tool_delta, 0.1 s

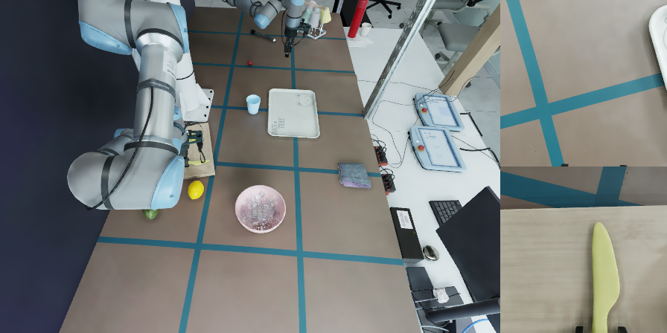R -290 982 704, 0 100 0, 14 0 -99, 36. L 232 853 1401, 1 100 4, -37 4 -93, 50. Camera 1013, 1 82 57, 100 -1 0

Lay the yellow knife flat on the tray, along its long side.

R500500503500500500501 L500500500500500500501
